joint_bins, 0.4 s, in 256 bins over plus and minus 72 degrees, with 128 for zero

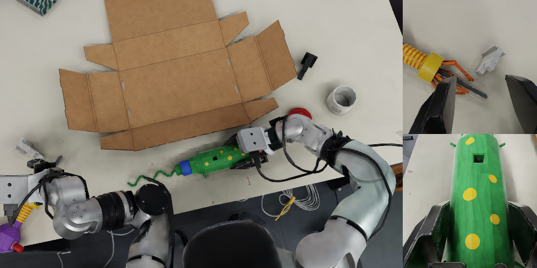R joints -61 -60 85 17 53 -19 50, 260 -76 30, -2 82 -56, 100 3 0, 50. L joints -69 -2 68 -34 -9 91 51, 293 335 132, 46 56 -69, 89 -26 38, 45. Camera 76 37 933, 27 -6 -96, -23 -97 0

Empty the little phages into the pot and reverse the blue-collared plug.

128 128 128 127 128 128 128 26 180 146 109 119 36 120 142 176
